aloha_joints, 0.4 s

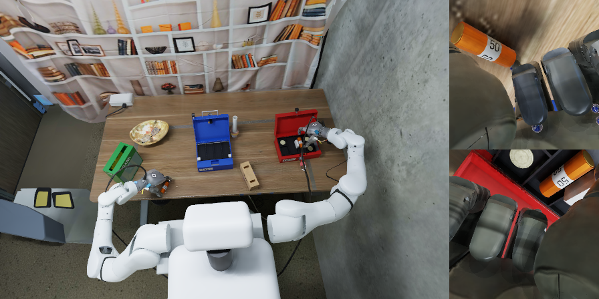R joints -16 -75 -51 -55 -23 47 13, 549 -507 102, 0 -1 -100, -100 -9 0, 76, tips -65 -117 237, -64 -206 236, -27 -142 136, -6 -143 132, 16 -145 129. L joints 81 46 -19 -100 60 -54 -15, 362 306 11, 0 0 -100, 88 -48 0, 82, tips -60 123 228, -61 220 228, -21 153 128, 0 156 123, 20 157 118. Camera -143 -14 1345, 47 -3 -88, -8 -100 -1
[1.420, 0.811, -0.329, -1.753, 1.048, -0.944, -0.258, 0.86, -0.060, 0.123, 0.228, -0.061, 0.220, 0.228, -0.021, 0.153, 0.128, 0.000, 0.156, 0.123, 0.020, 0.157, 0.118, -0.276, -1.308, -0.883, -0.954, -0.403, 0.815, 0.220, 0.79, -0.065, -0.117, 0.237, -0.064, -0.206, 0.236, -0.027, -0.142, 0.136, -0.006, -0.143, 0.132, 0.016, -0.145, 0.129]

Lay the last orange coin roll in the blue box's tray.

[1.419, 0.811, -0.329, -1.752, 1.048, -0.946, -0.257, 0.89, -0.060, 0.124, 0.228, -0.060, 0.220, 0.228, -0.021, 0.153, 0.127, 0.000, 0.156, 0.123, 0.020, 0.157, 0.118, -0.304, -1.298, -0.836, -0.950, -0.410, 0.821, 0.230, 0.81, -0.065, -0.117, 0.237, -0.064, -0.206, 0.236, -0.027, -0.142, 0.137, -0.006, -0.143, 0.132, 0.016, -0.145, 0.129]
